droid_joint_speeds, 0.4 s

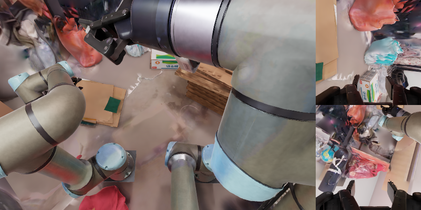R joints 83 -136 72 -84 -34 -48, 85 127 1027, 57 76 -30, -81 46 -35, 60. L joints 127 -86 116 11 132 -58, 389 450 394, 85 -22 -48, 47 -11 87, 48. Camera -181 31 1202, 49 -1 -87, 1 -100 1

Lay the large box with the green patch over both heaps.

[0.00, 0.00, 0.00, 0.00, 0.00, 0.00, 0.31, 0.42, 0.62, -0.04, -0.16, 0.15, 0.51, 0.46]
